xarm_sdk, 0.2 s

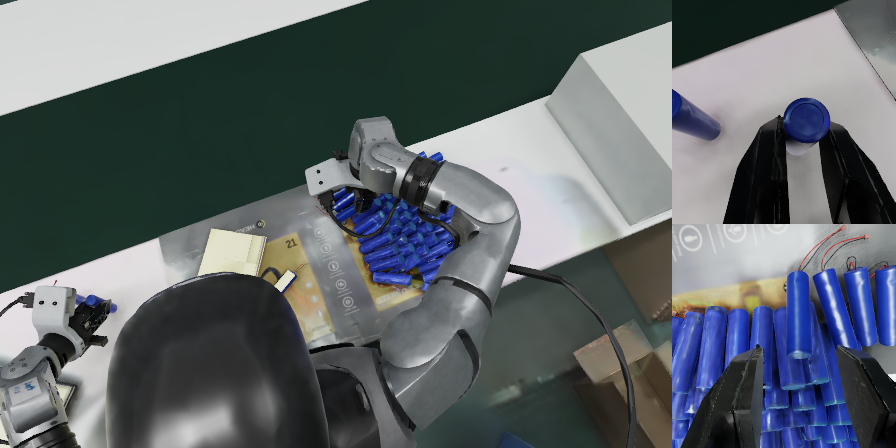R 293 -192 86, 0 11 -99, 99 -15 -2, 39. L 285 273 53, 65 -34 -68, -43 -90 4, 18. Camera 8 -55 764, 35 -12 -93, -36 -93 -2
right.set_servo_cartesian([292.5, -191.6, 85.6, -179.0, -6.0, 81.4])
right.set_gripper_position(415)
left.set_servo_cartesian([284.8, 273.3, 52.8, 176.6, -47.4, -22.8])
left.set_gripper_position(191)

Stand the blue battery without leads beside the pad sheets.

right.set_servo_cartesian([295.1, -195.9, 86.8, -179.4, -6.0, 80.5])
right.set_gripper_position(431)
left.set_servo_cartesian([285.0, 281.7, 55.6, 178.2, -47.5, -22.8])
left.set_gripper_position(0)
